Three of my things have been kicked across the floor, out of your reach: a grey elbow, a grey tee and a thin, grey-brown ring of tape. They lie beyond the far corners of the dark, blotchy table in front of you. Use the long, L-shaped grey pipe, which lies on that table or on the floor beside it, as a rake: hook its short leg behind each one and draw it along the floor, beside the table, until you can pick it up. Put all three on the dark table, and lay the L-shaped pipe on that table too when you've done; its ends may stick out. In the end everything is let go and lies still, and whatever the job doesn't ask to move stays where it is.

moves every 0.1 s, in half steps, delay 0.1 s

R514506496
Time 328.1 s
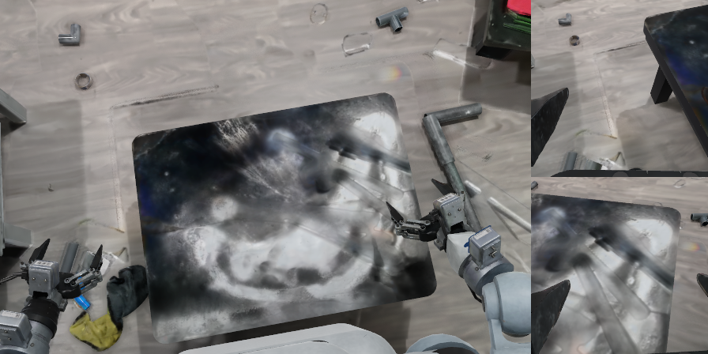C578 R569751302463559572590502544102e599702156 L409751275510556583599499488102e436708130

R528510489
R565530475496502499493
R591544463494504498493e513454485
R612564455492506498489e512456487
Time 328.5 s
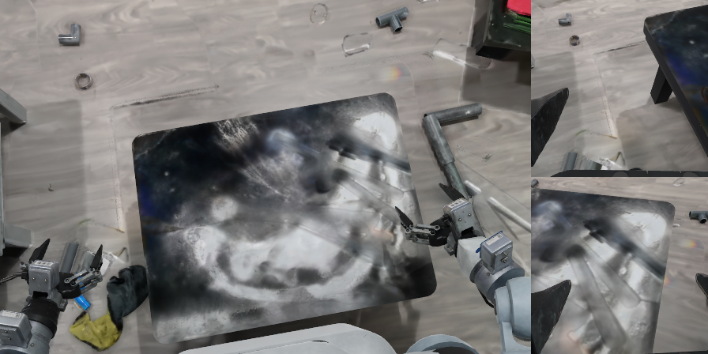C578 R579755298463559571590503544097e599698154 L409751275510556583599499488102e436708130

R614576449490504497493
R614586449490506497490
R612588450493506496493
R604594448492506498490
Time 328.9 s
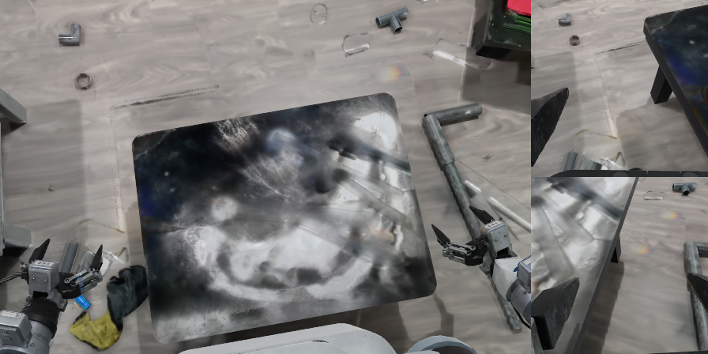C578 R600770289465563570591503542086e601694154 L409751275510556583599499488102e436708130

R597598448492508498493
R591602451494508498491
R587604449494506498494
R585608449492506498491
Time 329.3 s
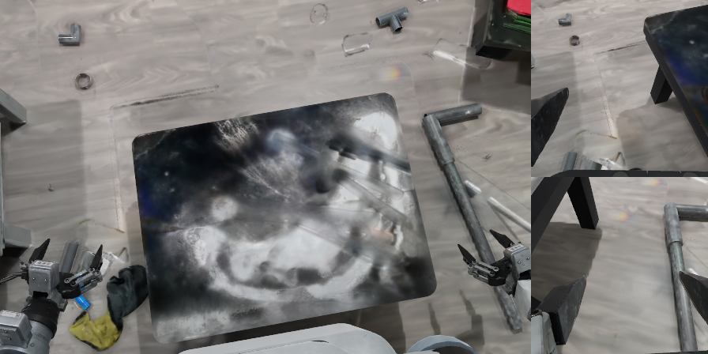C578 R617789279469566568592503539076e603697157 L409751275510556583599499488102e436708130

R583608448492508498494
R579610449492508498492
R579610447493506496495
R577610449493506496500
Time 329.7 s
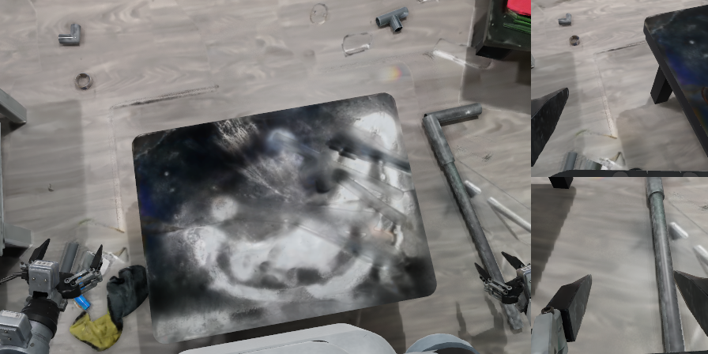C578 R632809272472568568593502537068e605703162 L409751275510556583599499488102e436708130

R500500500500500500500
R500500500
hold
R491490510
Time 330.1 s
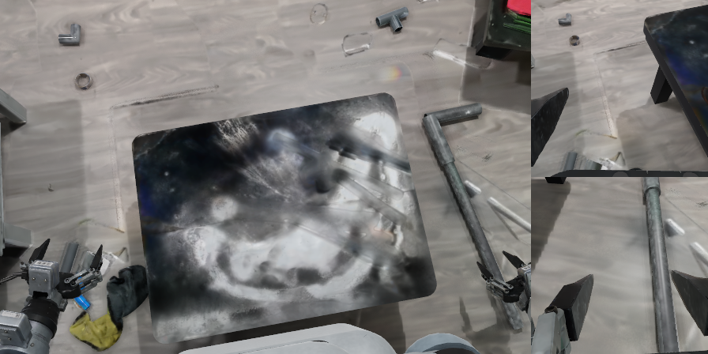C578 R630807274472568567593502537067e606704163 L409751275510556583599499488102e436708130

R500498500
hold
hold
R492492512
R485486525
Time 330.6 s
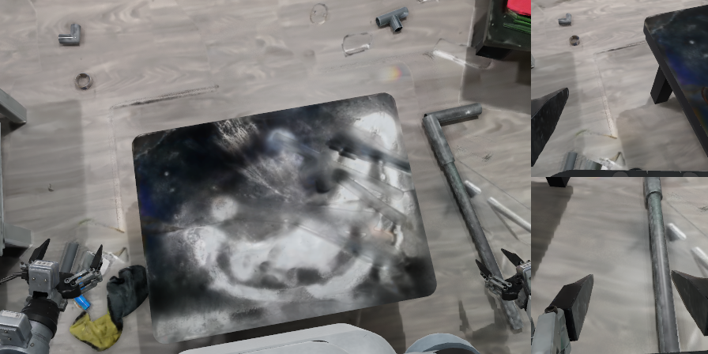C578 R630807274472569567593502536067e607704164 L409751275510556583599499488102e436708130

R480482563493500496500
R485486591483502493500
R491520616482500491500
R504564613480500490500
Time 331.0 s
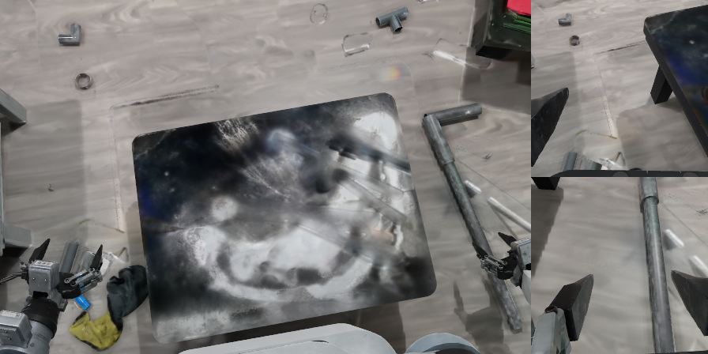C578 R629807289477576560594501534067e611707172 L409751275510556583599499488102e436708130

R508596604479502492500
R509602602483504493500
R501592587487504496500
R497580576488504497500
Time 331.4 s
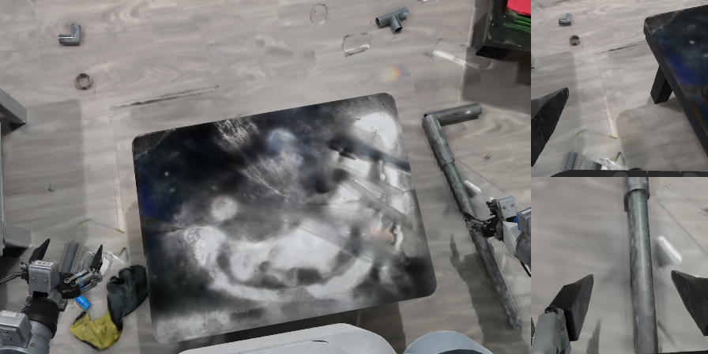C578 R630826308482585550595501532067e617717193 L409751275510556583599499488102e436708130

R499554554492502498500
R498532537
R502514515
R500506506
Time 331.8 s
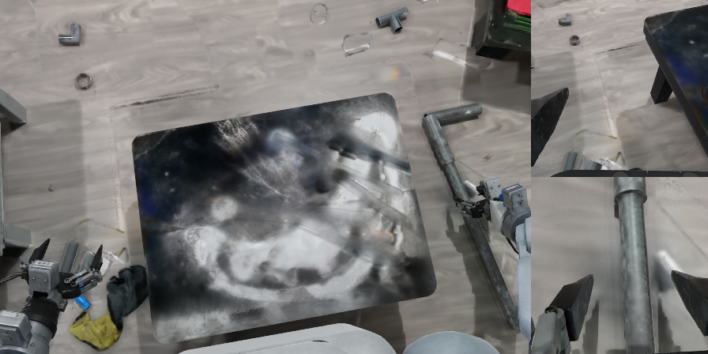C578 R630834316484586548595501531067e616723204 L409751275510556583599499488102e436708130

hold
hold
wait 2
R501512504
R502522507
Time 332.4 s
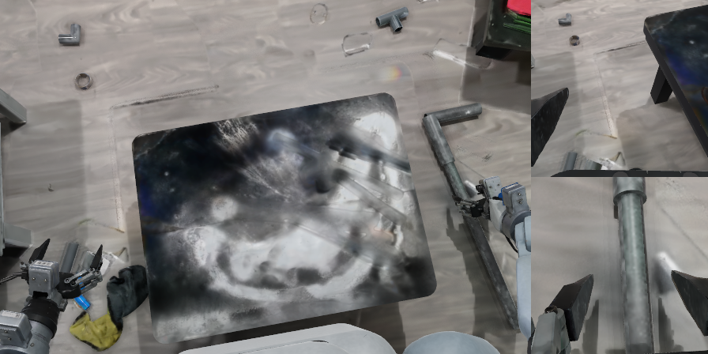C578 R630834316484586548595501531067e616724206 L409751275510556583599499488102e436708130

R502536509500502500494
R501544511498502499494
R500534508498500499494
R502520509
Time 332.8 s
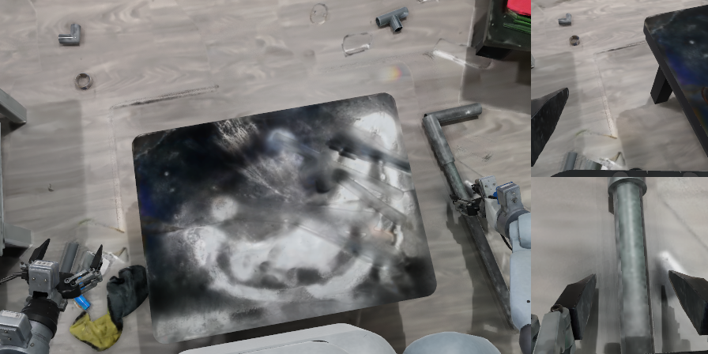C578 R630841318484587547595501531061e614727210 L409751275510556583599499488102e436708130

R501510502500500500460
R500504500499502502460
R498502499499502502460
R500500500500500500468
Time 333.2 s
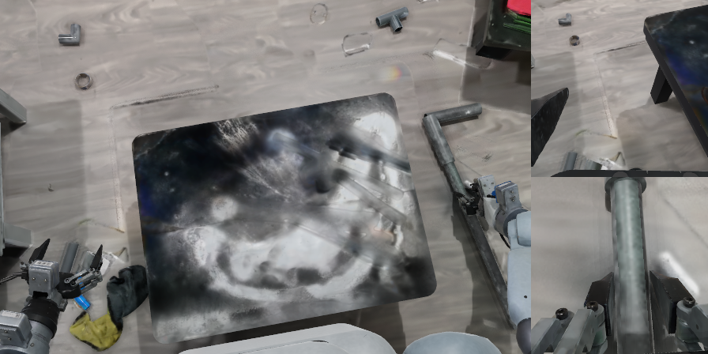C578 R630842319484587547595501531028e613727212 L409751275510556583599499488102e436708130

R500500500500500500473
R500500500500500500473
R498492501500500500473
R496482505
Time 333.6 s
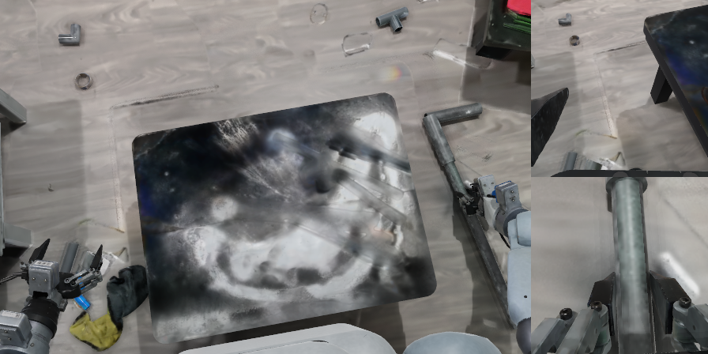C578 R630842319484587547595501531028e614727212 L409751275510556583599499488102e436708130

R492458514
R487438523
R469410529502492499490
R455394529502486501490
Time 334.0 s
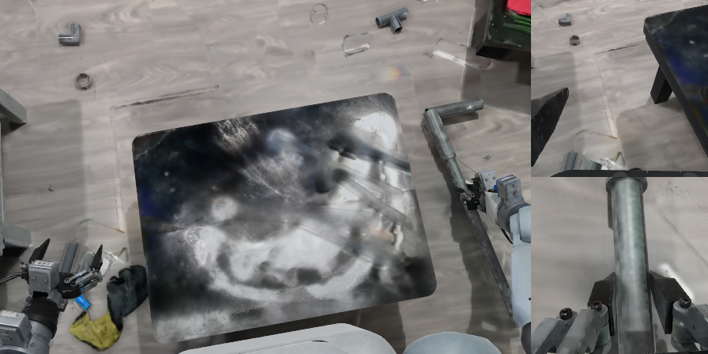C578 R627832321483587546595501532028e616724209 L409751275510556583599499488102e436708130

R447380527504482501490
R448376523504482499490
R454374514502484499490
R463370513502486501490
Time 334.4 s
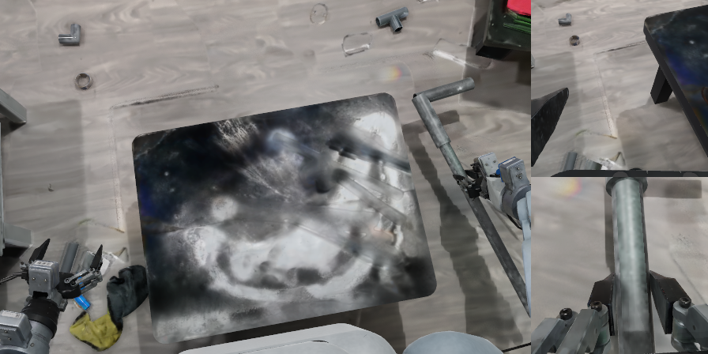C578 R618809325478587544591502542028e623715205 L409751275510556583599499488102e436708130

R475366509502486499490e550424493
R481366507502488499490e551416496
R475374501501484498490
R463382498501482498490
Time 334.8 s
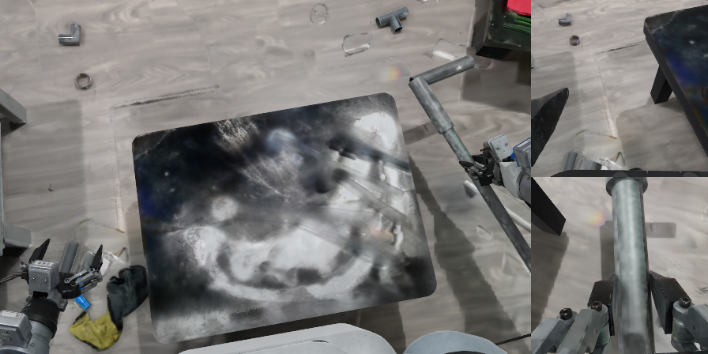C578 R613783326474587543587502549028e631701204 L409751275510556583599499488102e436708130

R441392496502478499490
R422400495502472499490
R402422485500468500490e532414526
R393434483501466498490e526426532
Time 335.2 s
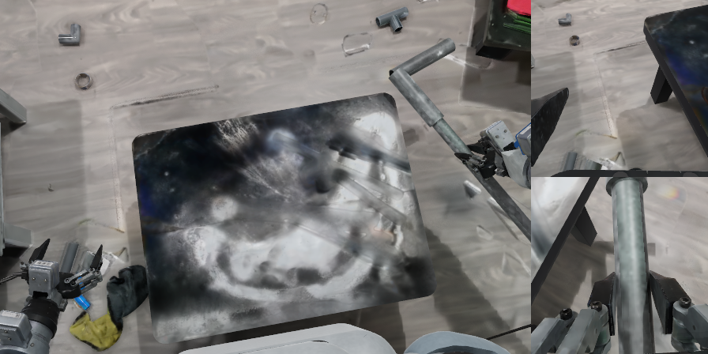C578 R599764325467586539577501563028e637688206 L409751275510556583599499488102e436708130

R384458470499466498490
R379470466500466500490
R374486459500468500490
R371496456500468500490e510460546
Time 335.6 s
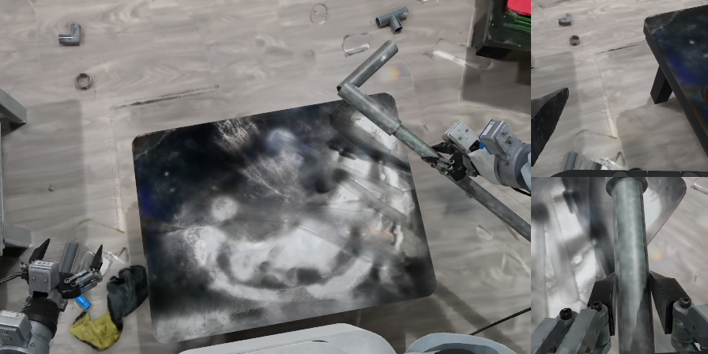C578 R576757319460586531561500579028e640678213 L409751275510556583599499488102e436708130

R368500451500468500490e511450559
R371506447498470499490
R374510444498470499490
R374512444498470499490
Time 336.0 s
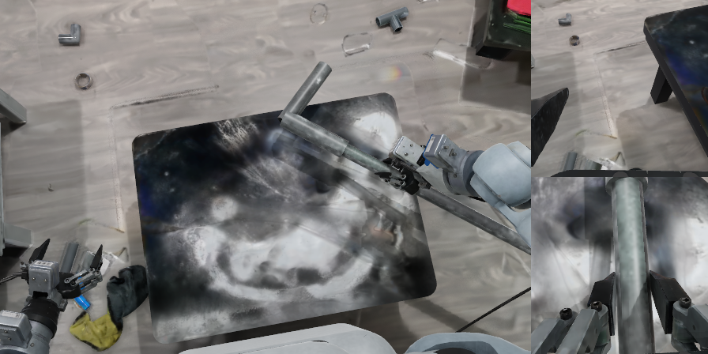C578 R551758310455587522545500590028e641668228 L409751275510556583599499488102e436708130

R377516441500472500490
R382524438500474500490
R392534434496478499490
R399540437496478499490
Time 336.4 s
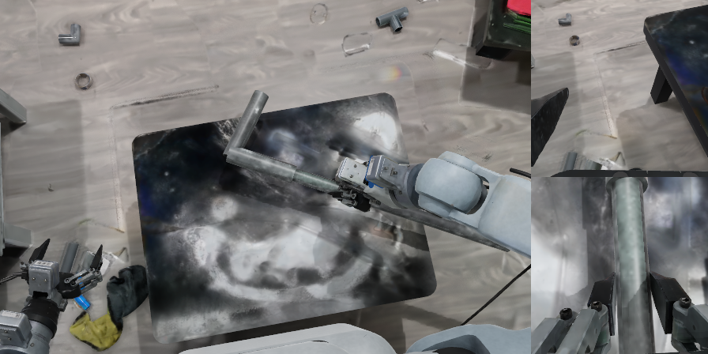C578 R527762301452586515530500595028e636657251 L409751275510556583599499488102e436708130

R423544449498484499490
R446546462498488499490
R470542475498494499490e457494565
R481536486e463496550
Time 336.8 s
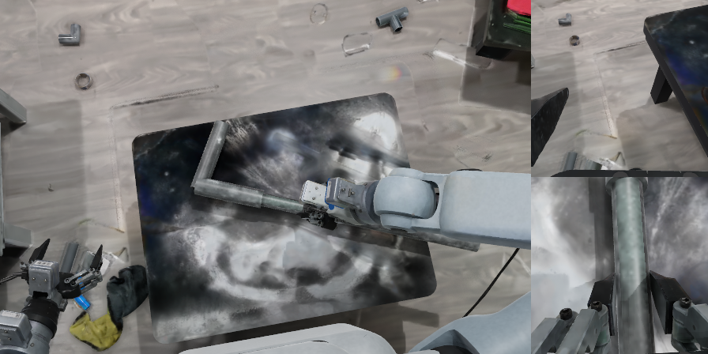C578 R515770293451586510521501598028e627653270 L409751275510556583599499488102e436708130

R494528492500498500490
R496520493
R499510498500498500533
R499502498498500499533
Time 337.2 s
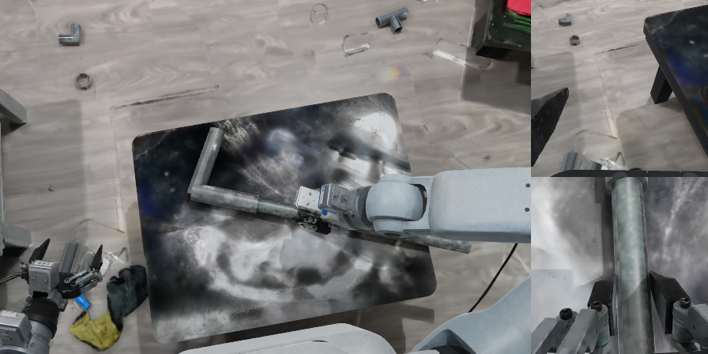C578 R514774292451587510520501598030e623653275 L409751275510556583599499488102e436708130

R498500499500500500529
R498500499500500500511
hold
hold
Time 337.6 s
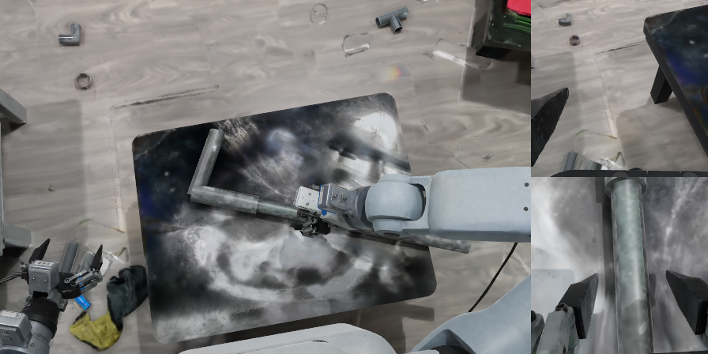C578 R514774292451587510521501598059e623653275 L409751275510556583599499488102e436708130

hold
R501486498
R502472499
R519444497502498507500
R538426492504498514500
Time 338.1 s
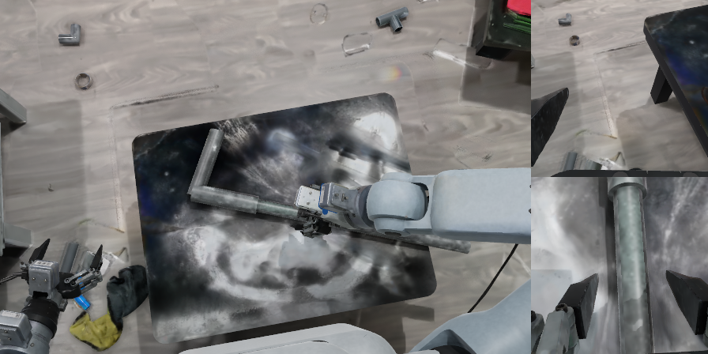C578 R515768291449586509519501598059e628655263 L409751275510556583599499488102e436708130

R573430485506500524500
R595442479507500533500e578692148
R611466481506508539505e508700151
R628478488506510539505e456638218
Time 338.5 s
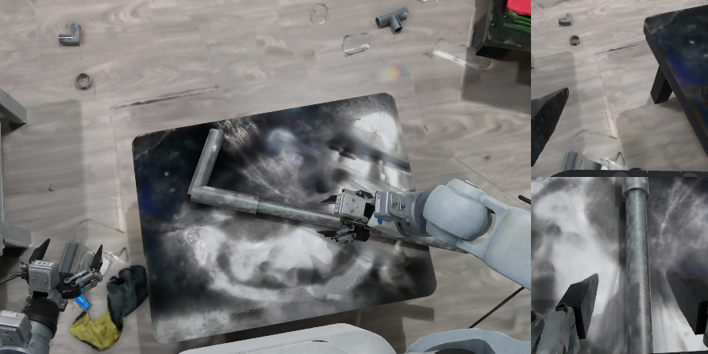C578 R530756286432573510515501599060e640671221 L409751275510556583599499488102e436708130

R647506487505512533505e445564310
R642520490505510528500
R633532485503506528500
R630538487503506526500
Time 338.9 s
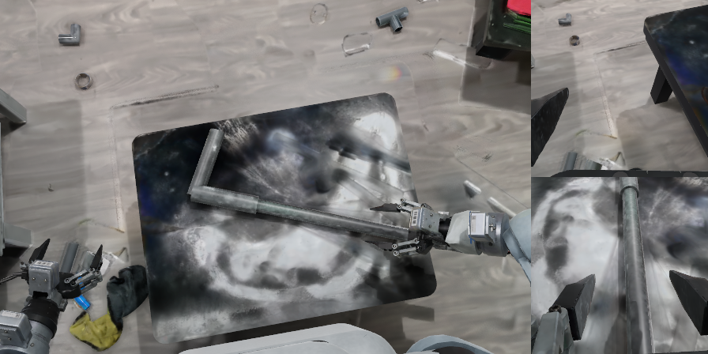C578 R555757282417554514518501598064e633685189 L409751275510556583599499488102e436708130

R611542489503506519500
R591540492502504515500
R560528494501502511500e512492524
R540520499500502506500e516482525
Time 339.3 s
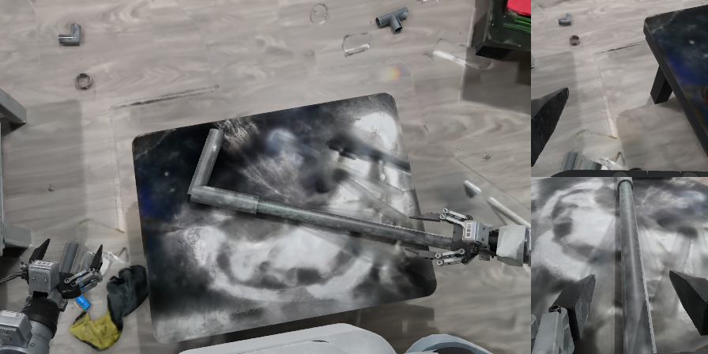C578 R573763280411543517519501598064e632687188 L409751275510556583599499488102e436708130

R518512497
R507508496
hold
hold
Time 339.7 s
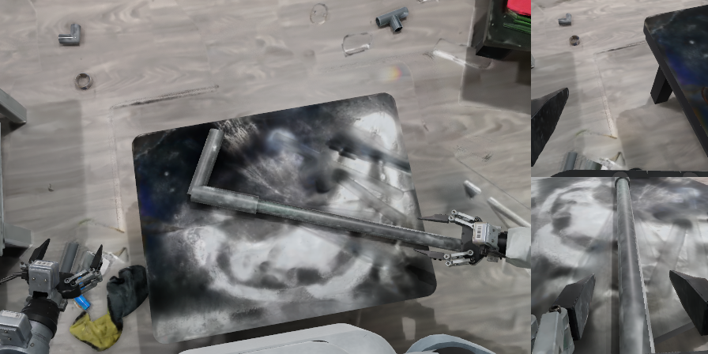C578 R575764280411542517520501598064e634686191 L409751275510556583599499488102e436708130

hold
R498516499
R496530501
R493544504500500500490
R492550506500500500490
R495540505500500500490
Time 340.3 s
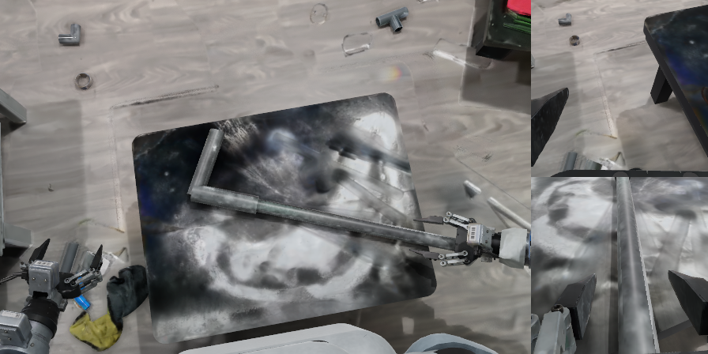C578 R574772280411542517519501598057e634689193 L409751275510556583599499488102e436708130

R497526503500500500495
R499512504501500498460
R499504502501502498460
R499500502500500500460
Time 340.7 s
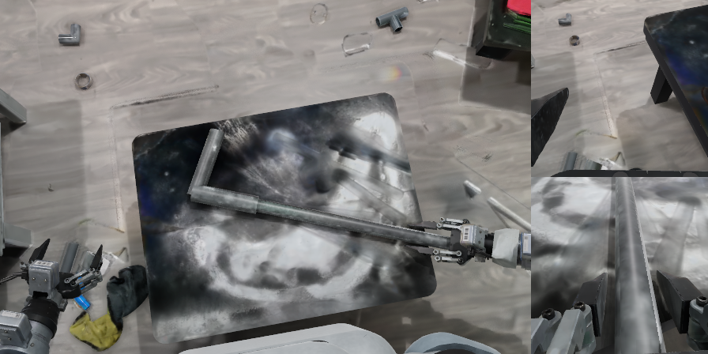C578 R574775281411542517520501598028e634691195 L409751275510556583599499488102e436708130

R498500499500500500473
R499500502500500500472
R499500502500500500472
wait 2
R500488500
R500476500
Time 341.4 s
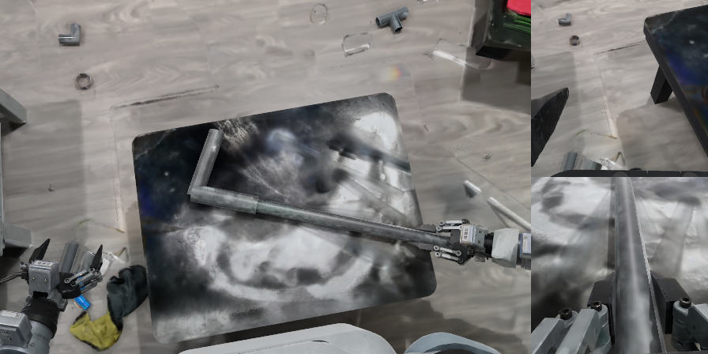C578 R574775281411542517520502598028e634690194 L409751275510556583599499488102e436708130

R498446501501502502490
R495422503501504504490
R497414539495520505490
R502418575489534501490
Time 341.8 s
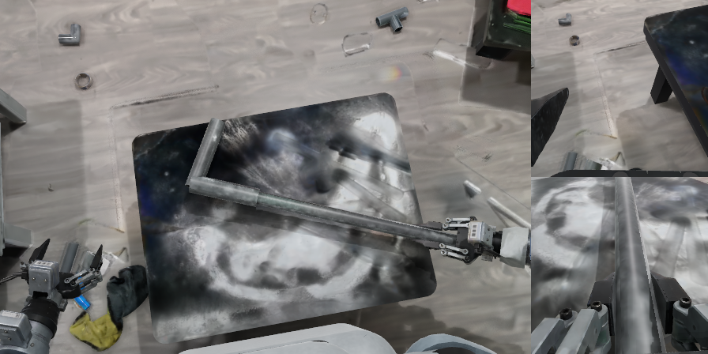C578 R574762284412541522526505596028e634686191 L409751275510556583599499488102e436708130

R510436605489538495490e504474495
R511454615486536490490e512480518
R516472623483536485490
R517478625485534486490
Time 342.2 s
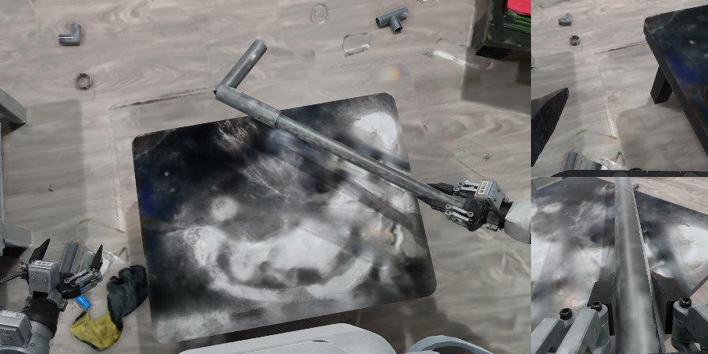C578 R578754307424551541554513583028e635682193 L409751275510556583599499488102e436708130

R519484626486532484490
R521490626484532483490
R521496626484532483490
R523502625484534483490
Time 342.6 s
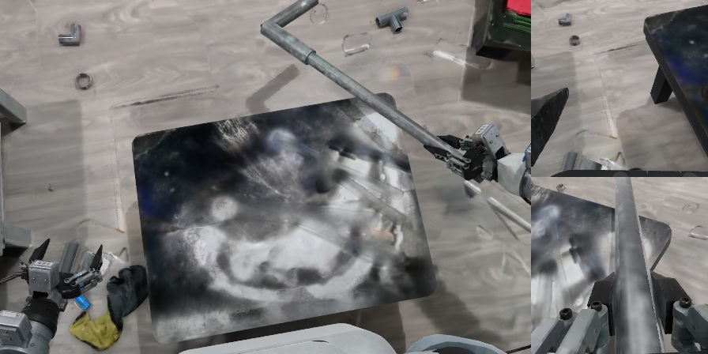C578 R583754333443565550574515565028e639677209 L409751275510556583599499488102e436708130

R530514623482534483490
R531518619483532481490
R538526610483532481490
R540532601484532483490
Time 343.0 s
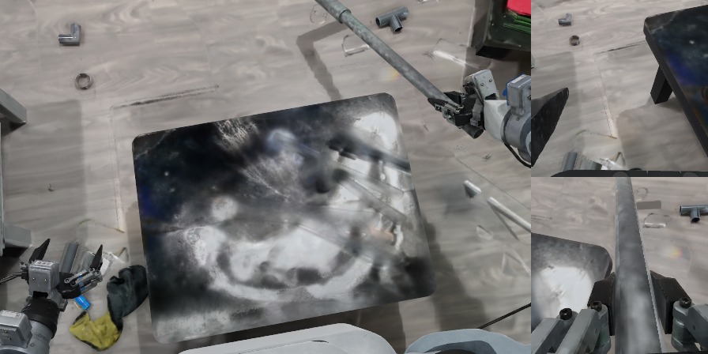C578 R589757357464577553590513542028e640664235 L409751275510556583599499488102e436708130

R540536580485526486490
R535536560487520486490
R527526539492514492490
R515512527497508495490
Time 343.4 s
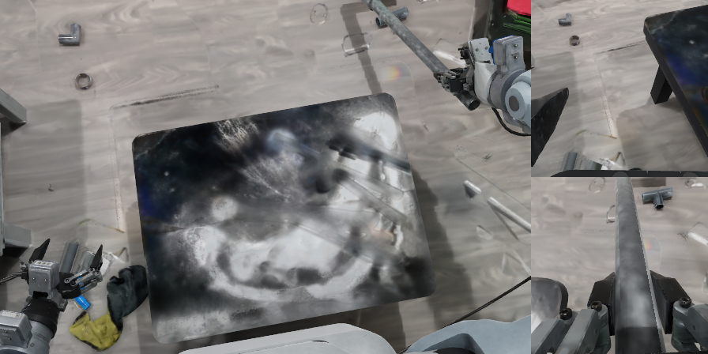C578 R595763369479584550596508527028e634652256 L409751275510556583599499488102e436708130

R508504515
R502500509
R500496506
R499496504
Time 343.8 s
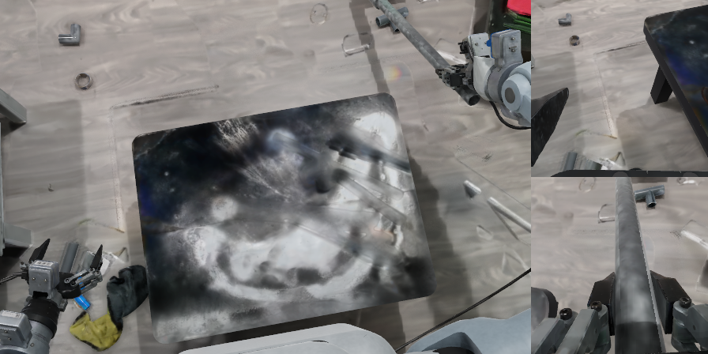C578 R596764371480584550596507525028e632651259 L409751275510556583599499488102e436708130

R499496504
R499496504
R499498504
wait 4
R501516496
R502532492
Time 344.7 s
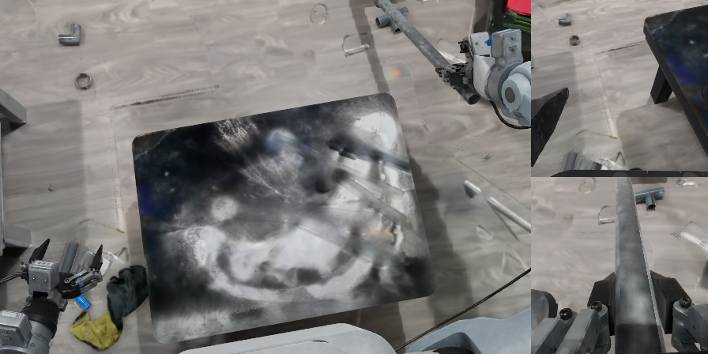C578 R596764372480584551596507525028e632651260 L409751275510556583599499488102e436708130

R503564480
R506588472
R509600461
R510596455497498497490
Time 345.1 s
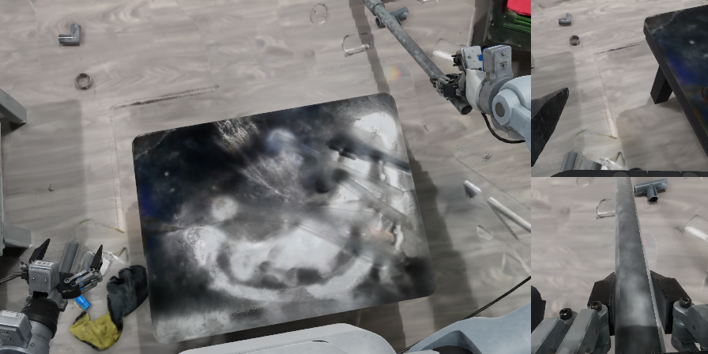C578 R597778368480583551596508526028e632654262 L409751275510556583599499488102e436708130

R514558433
R517522411
R517506395
R511500395496500501490
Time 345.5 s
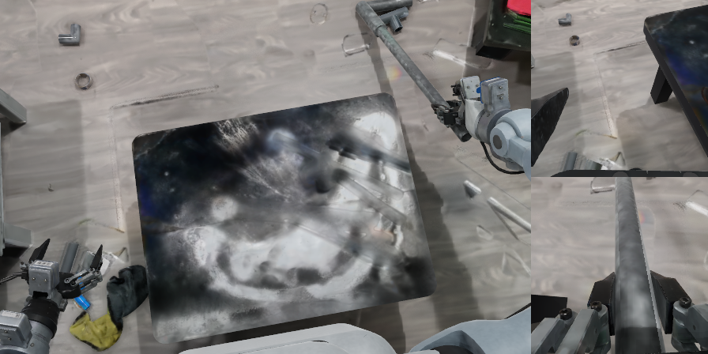C578 R601785353481584551596506526028e635659252 L409751275510556583599499488102e436708130

R509496394
R507494394496500501490
R505492391
R505488393
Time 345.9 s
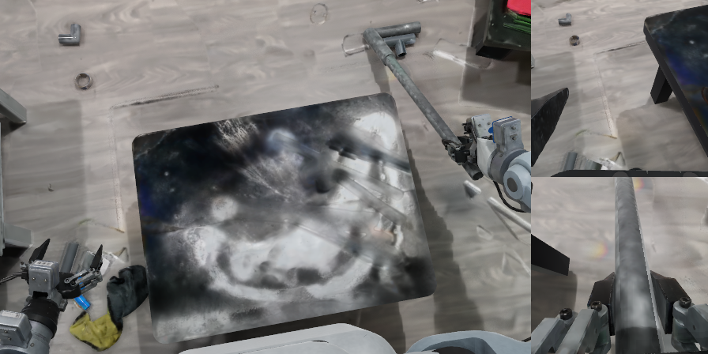C578 R605785332482586548596505527028e641668224 L409751275510556583599499488102e436708130

R507486392499502504490
R512486389e480494380
R513488387498500501490e478468394
R516492384
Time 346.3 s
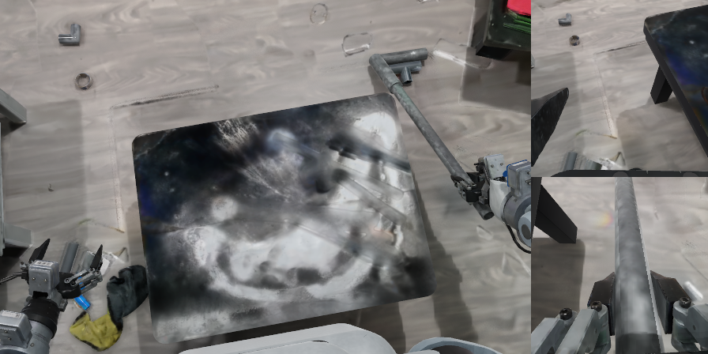C578 R608782310481586548596507526028e637673196 L409751275510556583599499488102e436708130

R516494382496500499490
R516492384
R513492385e459440418
R516492384496500501490e453442423
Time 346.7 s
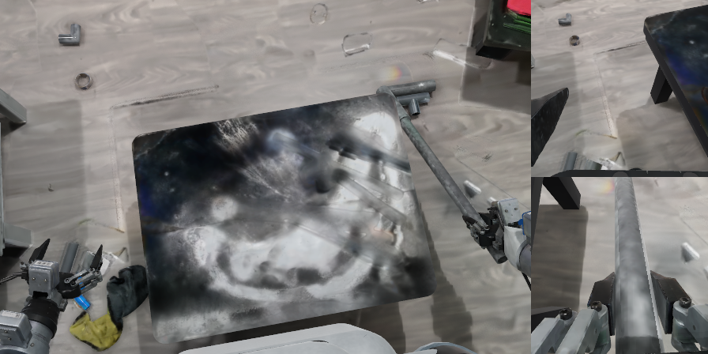C578 R612781288482586547596506526028e630665177 L409751275510556583599499488102e436708130

R516494392
R514496404
R508496436e454492443
R504498455e461512454
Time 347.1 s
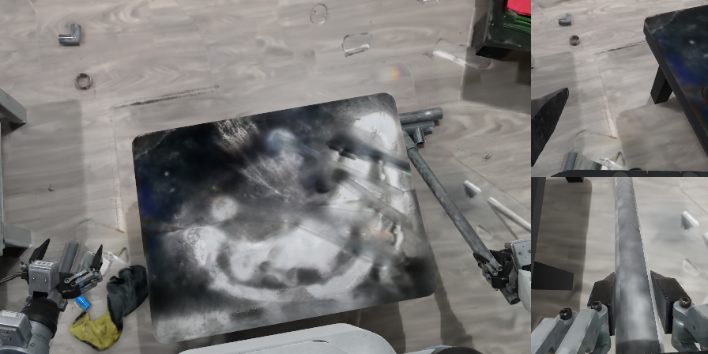C578 R615780269482588545596507526028e622657165 L409751275510556583599499488102e436708130

R498498485
R495498496
R494500500
R496500501
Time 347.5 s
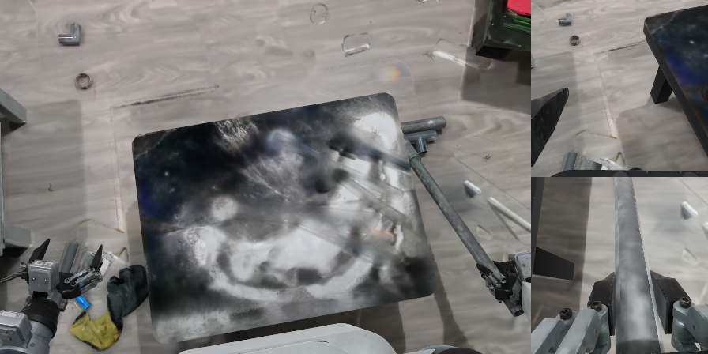C578 R615780267482587545596507526028e618658161 L409751275510556583599499488102e436708130

R496500501
R496500501
R496500501
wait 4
R497488510
R495474517
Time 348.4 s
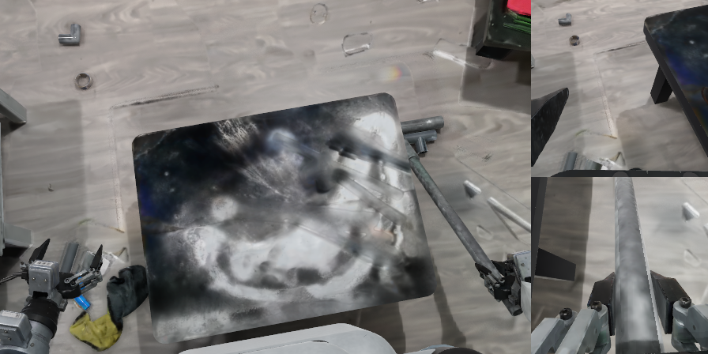C578 R615779267481588545596507525028e618658161 L409751275510556583599499488102e436708130

R487444546
R480422565502502499490e502510501
R467414597515508498490e501530498
R458420613526514497490
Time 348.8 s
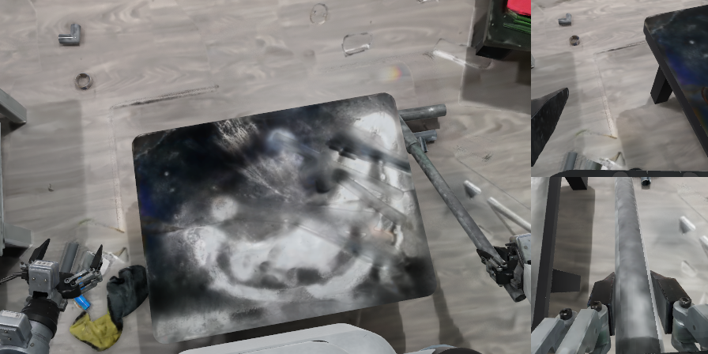C578 R612767279484586548597506522028e619661162 L409751275510556583599499488102e436708130

R442430612525514499490
R428436611523512500490e531546538
R412444608521506500490e550536566
R404452600516504500490
